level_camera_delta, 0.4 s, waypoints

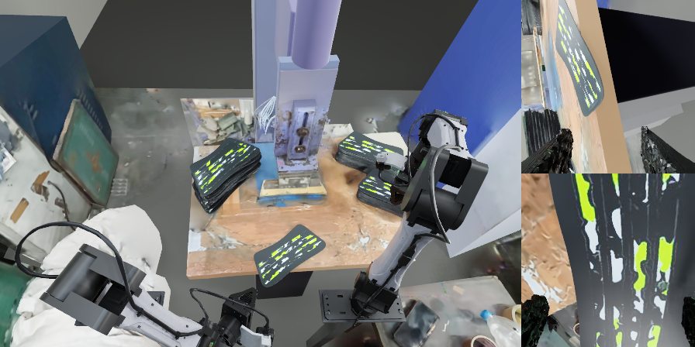R 405 763 472, -10 99 -11, 51 14 85, 93. L -20 823 188, 47 47 75, -16 88 -46, 48. Camera 853, 0 82 57, 100 0 0

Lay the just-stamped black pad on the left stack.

R505496501500496497501 L510514506514519507499
